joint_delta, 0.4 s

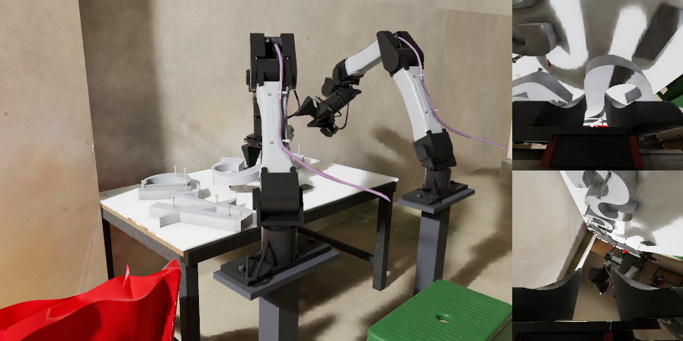R joints -16 122 98 -60 -56 64, 435 -254 151, 29 78 -56, -90 1 -44, 59. L joints -39 129 111 -69 2 37, 338 34 56, 3 -5 -100, -97 -24 -2, 34. Camera -538 835 378, 71 -65 -26, -67 -74 0

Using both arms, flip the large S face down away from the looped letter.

R542505512503500494499 L525327346676593483484
